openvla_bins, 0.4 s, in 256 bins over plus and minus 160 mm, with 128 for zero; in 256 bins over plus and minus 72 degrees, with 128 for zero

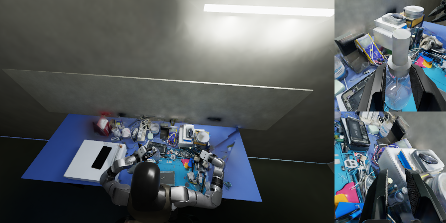R 194 265 867, -70 -30 65, 49 -86 13, 20. L -87 256 827, 80 -23 55, 55 66 -52, 26. Camera 1024, 2 -64 -77

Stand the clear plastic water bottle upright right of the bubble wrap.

128 128 128 128 128 128 62 208 160 119 127 156 162 48
